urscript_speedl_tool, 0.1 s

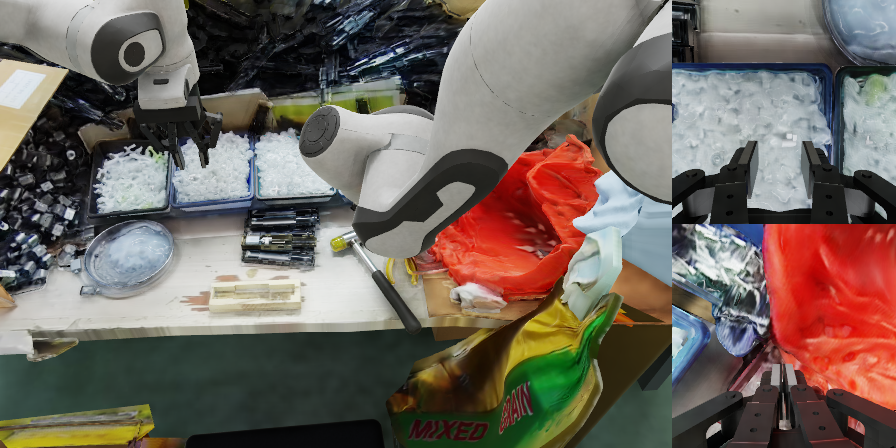R 133 684 656, 50 81 31, 54 -1 -84, 2. L -261 621 753, 0 100 -1, -100 0 -9, 30. Camera 727, -1 72 69, 100 2 0

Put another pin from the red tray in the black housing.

speedl(in_tool([0.006, 0.001, -0.022, 0.00, 0.00, 0.00]), a=5) # right
rq_move(251) # right
speedl(in_tool([0.000, 0.000, 0.000, 0.00, 0.00, 0.00]), a=5) # left
rq_move(164) # left
